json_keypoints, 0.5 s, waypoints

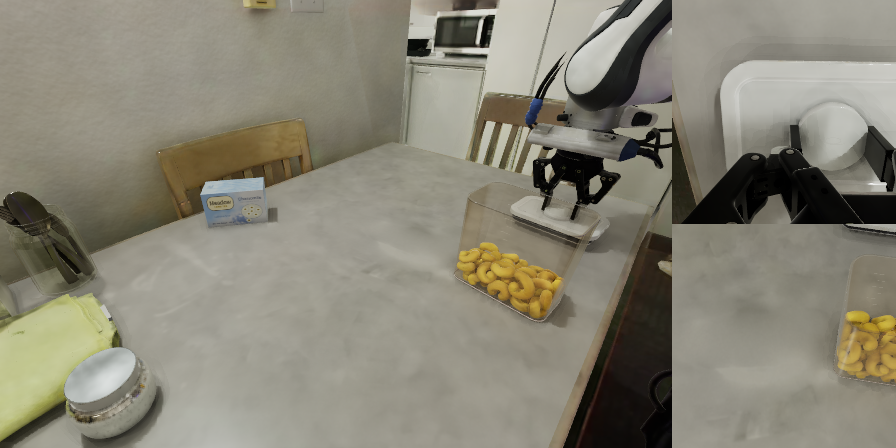R 442 -299 47, -2 0 -100, 99 -11 -2, 49. Camera 350 437 374, 60 -61 -51, -72 -70 -2
{"arm": {"points": [443.7, -298.6, 166.8, 407.4, -295.3, 47.3, 476.1, -302.9, 46.2]}}

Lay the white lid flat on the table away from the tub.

{"arm": {"points": [446.8, -300.5, 163.2, 420.7, -297.7, 43.5, 470.1, -302.8, 42.9]}}
